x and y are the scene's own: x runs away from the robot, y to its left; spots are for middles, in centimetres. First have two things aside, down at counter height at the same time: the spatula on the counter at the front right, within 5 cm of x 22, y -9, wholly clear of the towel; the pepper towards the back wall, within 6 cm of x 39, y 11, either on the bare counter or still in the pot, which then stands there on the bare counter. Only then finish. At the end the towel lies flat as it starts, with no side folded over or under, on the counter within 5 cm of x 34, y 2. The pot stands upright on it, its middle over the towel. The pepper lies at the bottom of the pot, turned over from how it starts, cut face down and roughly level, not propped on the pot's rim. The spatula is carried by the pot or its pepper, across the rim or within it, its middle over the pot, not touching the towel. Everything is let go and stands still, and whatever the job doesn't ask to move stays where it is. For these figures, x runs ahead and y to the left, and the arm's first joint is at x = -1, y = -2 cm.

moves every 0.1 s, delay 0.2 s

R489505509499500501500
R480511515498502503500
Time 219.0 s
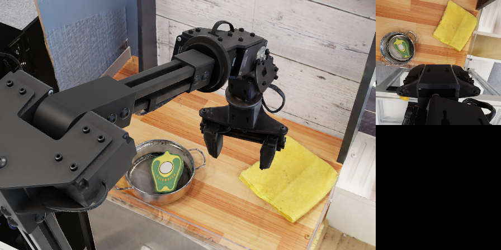C549 R515637356504600500406504533050

R466516526497504503500
R458520533496507503500
R454521536496509502482
R454521536497513501482
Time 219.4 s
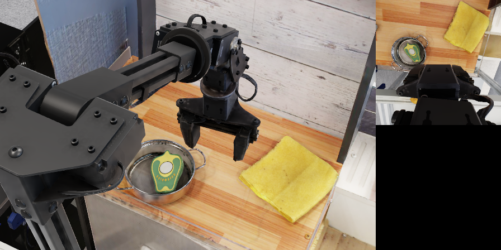C549 R506640364502600499407503538050

R454522536498514500490
R455522536499516500500
R455523535500518500500
R455523535500520499500
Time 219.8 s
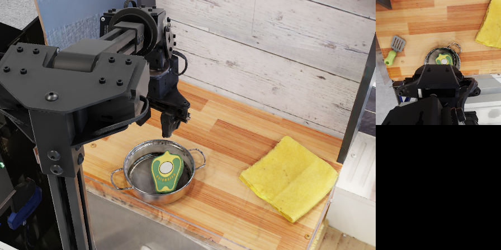C549 R487648379500600497417502556033

R460522530501519499500
R467521525501518500500
R479519518501518500500
R488518513500519500500
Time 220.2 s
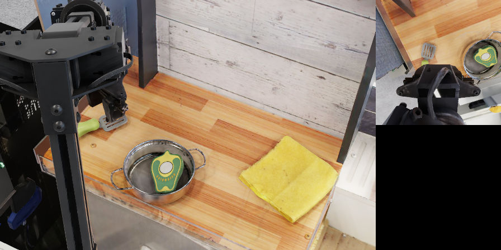C549 R467656393500600500439500579033

R496512505499511500500
R502506501499504499500
R504503500
R503503500
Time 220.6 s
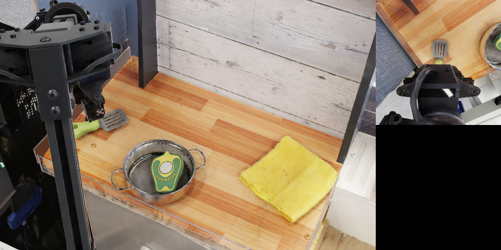C549 R463659397500600501451499587033

R503503500
R504502500
R503502499
R503502499
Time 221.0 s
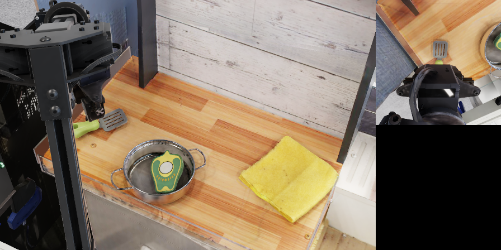C549 R463660397500600501452499587033

R502502499
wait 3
R499506497499500500500
R499512495498500500500
R500520495
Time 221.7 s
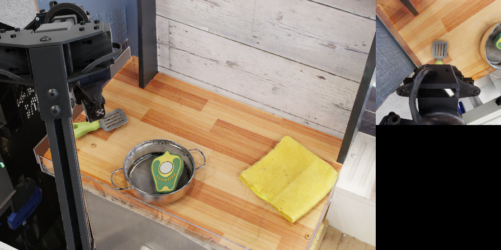C549 R463660397500600501452499588033

R501526494497500500500
R500521497498500500500
R500515500500500500500
R500507501501500500467
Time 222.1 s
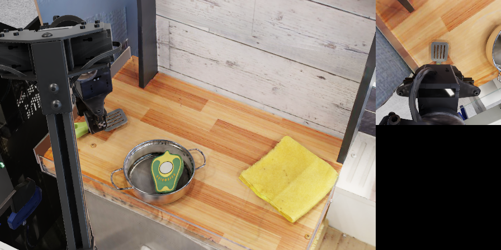C549 R463667396500600500452500588033

R501503499500501500467
R501500498500500500482
R500501498499500500484
R499500498499500500484
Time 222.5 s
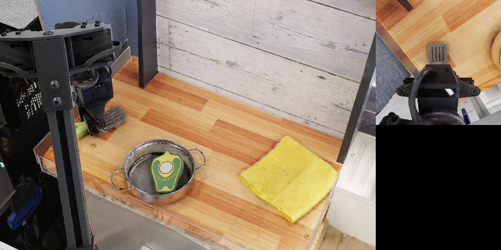C549 R463670397500600501452499588017

R500500498499500500484
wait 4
R502483503502499500490
R504465507505499501490
R518462490502489500490
R531464474500479500490
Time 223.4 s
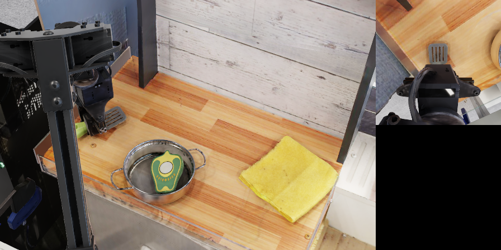C549 R463668397500600501452499588017

R541479464498473501490
R545489464500468502490
R545494465501467502490
R545495467503466502490
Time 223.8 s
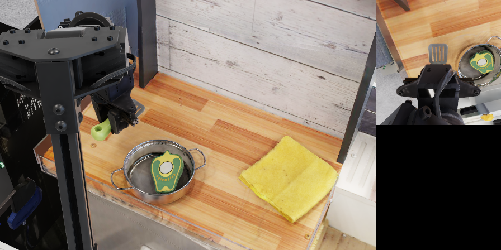C549 R478659384501600497418503557017

R546495468503467502490
R547495468503467501490
R547495468504467501490
R547496467504467501490
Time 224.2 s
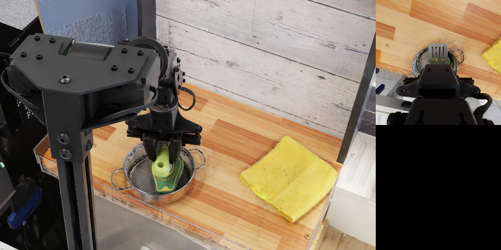C549 R497658370500600497400501502017

R547496466503467500490
R547497466502467500490
R543508467502467501490
R539520469501466502490
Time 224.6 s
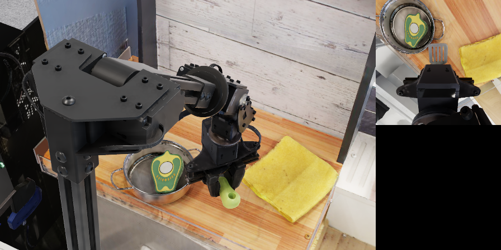C549 R513658359500600498412500453017

R522526481500471503490
R506528491500477503490
R502520500501486500490
R503513503502495498490
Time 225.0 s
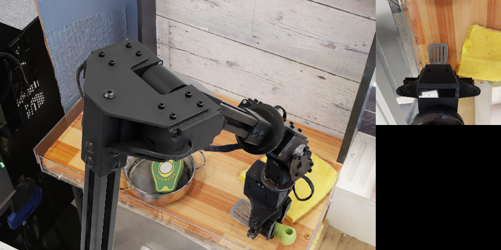C549 R527666348500600499448499415017

R503506503502498499516
R502502502501499500516
R500500502501500500512
R501500502
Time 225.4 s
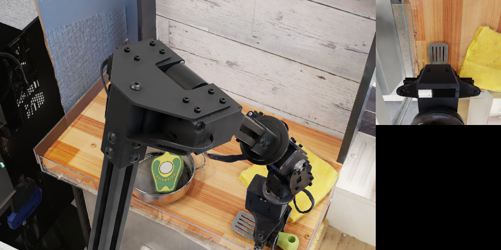C549 R527670348501600500451500413025

hold
R501500503
R500500502
hold
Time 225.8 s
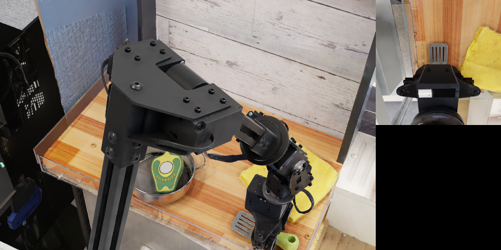C549 R527670349501600500451500413031

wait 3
R503484505502500497500
R505469509504500495500
R489465513503509496500
R474466517503516496500
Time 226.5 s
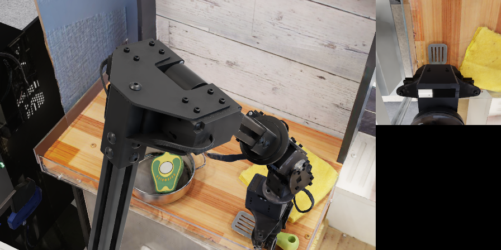C549 R527667349502600501452502413031

R462478526502522498519
R457487533501528500519
R454496533499529502510
R453500532498531503500
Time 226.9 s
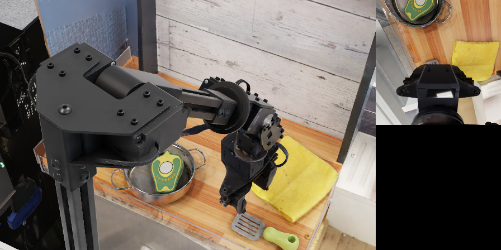C549 R514657360504600505421506439049

R459502528498529502500
R466503524498527501500
R477505515497522501500
R484505509496516500500
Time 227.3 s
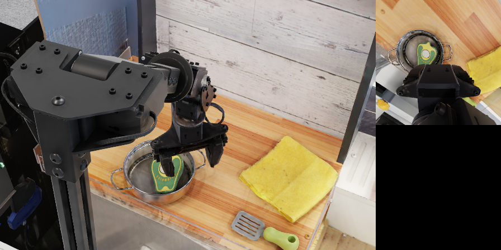C549 R497658371501600504401502484050

R492505504498511500500
R497505503500505499500
R500503501
hold
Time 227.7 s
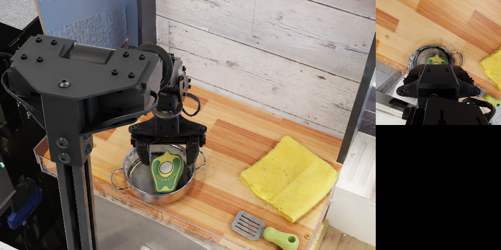C549 R493659373500600501400500502050

hold
hold
R498506497498499500500
R496512494497499501500
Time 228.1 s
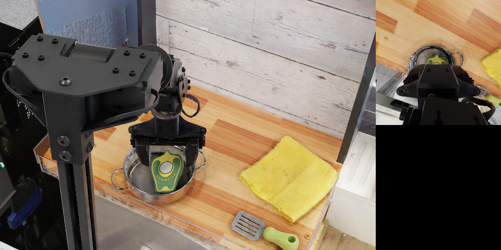C549 R493660373500600501400500503050

R497512496
R499510497
R498507499
R495506499
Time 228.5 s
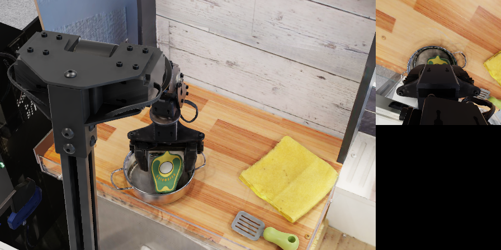C549 R493663373500600500400500502050

R496508498
R498511497
R499509498500501500500
R500506499
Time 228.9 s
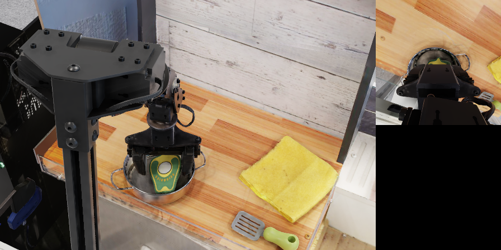C549 R492666373500600500400500501050

R500503500500500500460
R500502499500500500460
R500501499500500500460
R499501499500500500460
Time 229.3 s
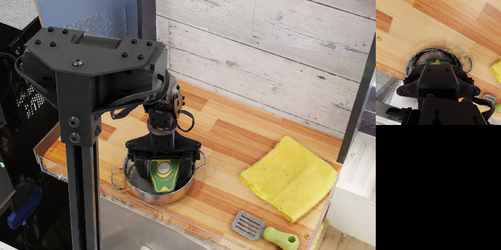C549 R492668373500600501400500502045

R499501498500500500460
hold
hold
hold
hold
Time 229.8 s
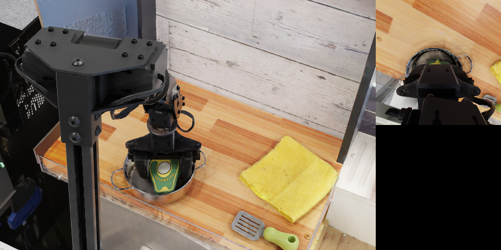C549 R492668373501600501400501502045

hold
R501483504502500499490
R502467508505500499490
R501462529505501499490
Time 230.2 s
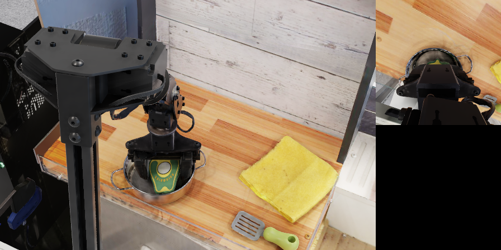C549 R491667373500600501400500502045

R500464548504503499490
R497480559502505499490
R496495560499507500490
R495514555496507501490
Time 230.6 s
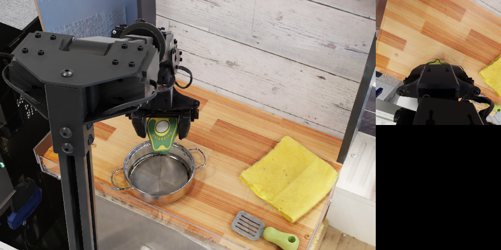C549 R491654388501600506400501508045

R497525550497508500490
R498532526496507500490
R499532506496506500490
R501520502499504500490
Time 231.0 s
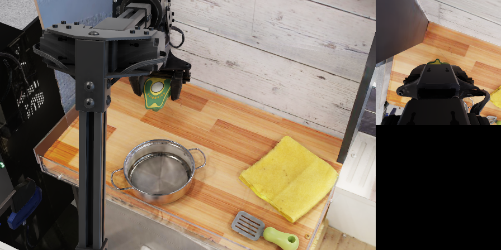C549 R488662406500600501402500519045

R502512505502501499490
R502504505503501499514
R502500504502500500506
R502500502501500500505
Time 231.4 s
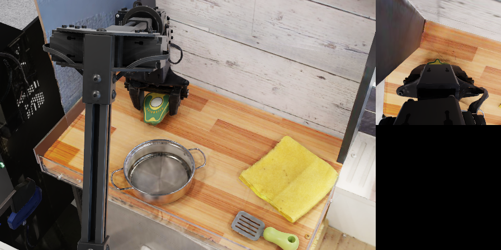C549 R488668406500600500403500523045

R501499502
R502498503
R502498503
R502499502
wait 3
R506484498501501499500
R512468496502502499500
R529471480501506500500
R546477464499510500500
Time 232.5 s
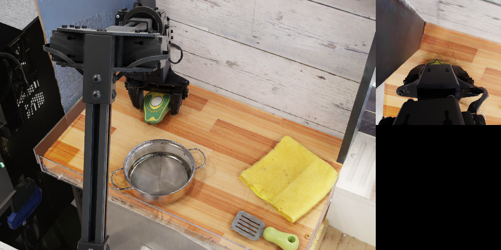C549 R488667406500600501403500523050

R559490455498514500500
R560494458500515500500
R557495459500514500500
R556495459501515499500
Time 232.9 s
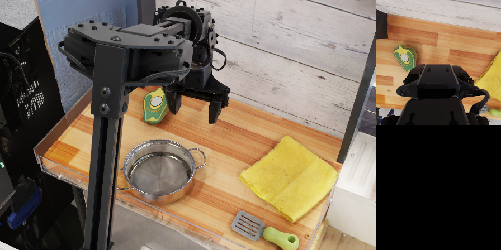C549 R505661394500600498407500536050

R550497463502513499500
R543498469502511499500
R531504477501508499500
R520510484500504500500
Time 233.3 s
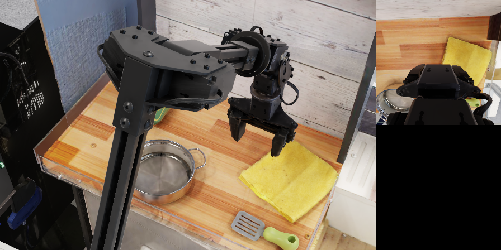C549 R529661378500600499415500553050

R509508490
R502504496
hold
hold
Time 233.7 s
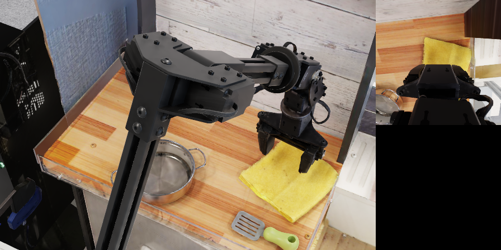C549 R534662375501600500417501556050

R499505496499500501500
R498509494498500502500
R498515495
R499520496499499501500
R499517497
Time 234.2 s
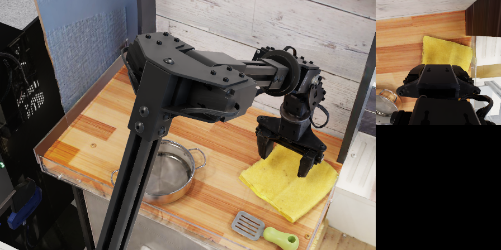C549 R534664374500600499417501556050

R500512498
R493504506501500500500
R484504511500498500500
R473503515499497500500
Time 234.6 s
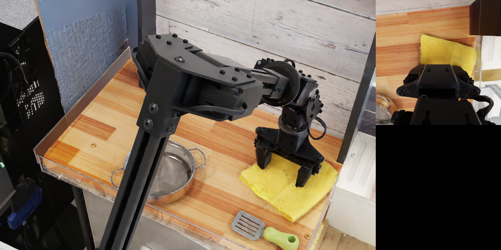C549 R534669374500600499417501555050

R463503519499497500500
R455504523499496501500
R455504522499497501500
R465503516499499500500
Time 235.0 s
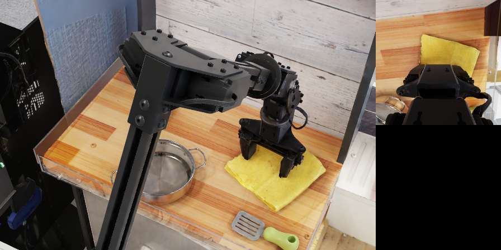C549 R525669381501600501417501555050

R471503511498501501500
R482503506
R490503501
R494504499
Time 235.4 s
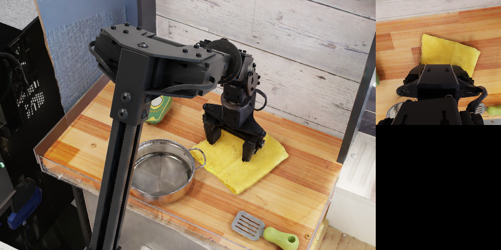C549 R515669386501600501417500556050

R496504498
R496503499
R495504498
R497503498
R497503499
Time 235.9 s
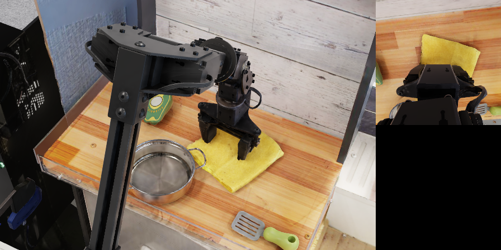C549 R514669386501600501417500556050

R498502499
hold
R499502499
R499501499
R499501499
hold
R501484503503500498500
R502467507505500497500
R482459498505499498500
R466455491506499498500
